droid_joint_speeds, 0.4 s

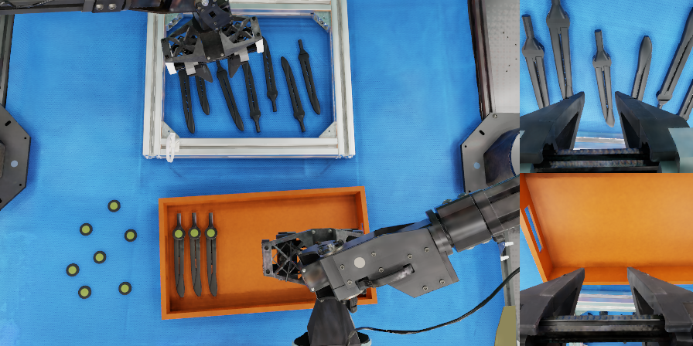R joints 23 15 5 -6 73 -68, -140 -89 116, 13 -1 -99, -6 100 -2, 42. L joints 25 23 7 -10 58 -74, 157 54 51, -11 -10 -99, 24 -97 7, 28. Camera -162 16 787, 19 -4 -98, 1 -100 4

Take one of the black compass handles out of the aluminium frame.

[0.00, 0.00, 0.00, 0.00, 0.00, 0.00, 0.37, 0.01, 0.11, -0.10, 0.00, 0.11, -0.10, 0.58]
